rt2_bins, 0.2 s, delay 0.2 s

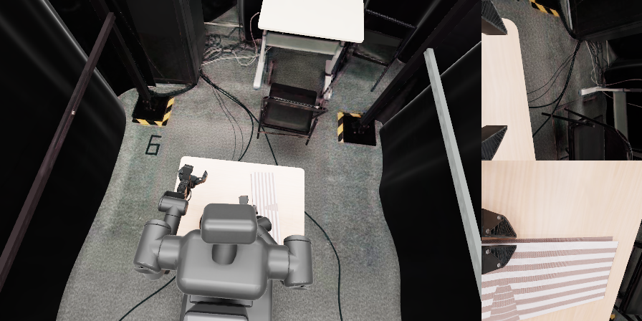R 322 -104 30, 55 -16 -82, 11 -96 26, 11. L 485 240 157, 81 -11 -58, -15 -99 -2, 108. Camera -38 -38 1548, 39 2 -92, 10 -99 2

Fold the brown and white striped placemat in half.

0 124 129 143 129 128 127 175 128 128 128 128 128 128 0
